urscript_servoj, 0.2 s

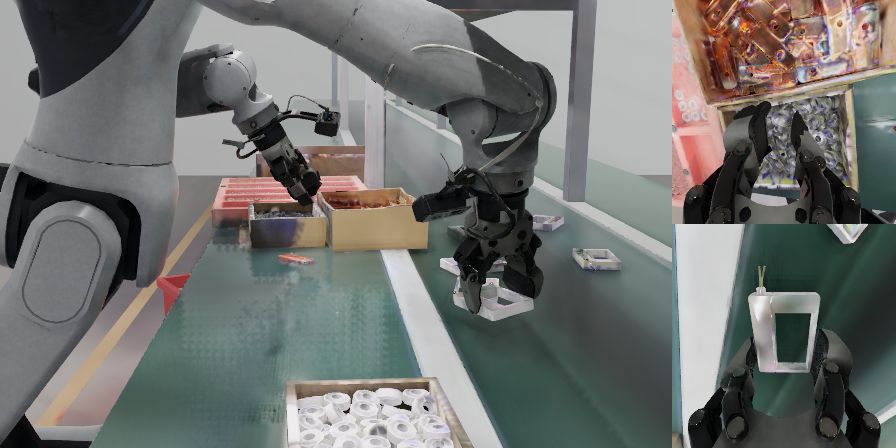R joints -8 -45 -12 -56 -104 -55 -23, 496 -336 30, 5 20 -98, 91 38 13, 61. L joints 111 -82 -58 -131 115 21 -76, 264 156 76, 51 14 -85, -9 -97 -21, 19. Camera 282 -1275 309, 2 98 -19, 100 -2 0
servoj([-0.1432, -0.7884, -0.2131, -0.9814, -1.8099, -0.9565, -0.3992]) # right
rq_move(125) # right
servoj([1.9372, -1.4296, -1.0189, -2.2796, 2.0048, 0.3589, -1.3187]) # left
rq_move(215) # left

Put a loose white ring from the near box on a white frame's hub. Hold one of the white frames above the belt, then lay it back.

servoj([-0.1367, -0.6573, -0.2212, -1.2003, -1.5259, -0.9146, -0.2086]) # right
rq_move(211) # right
servoj([1.8810, -1.4478, -1.1089, -2.3213, 1.7227, 0.2490, -1.2943]) # left
rq_move(255) # left
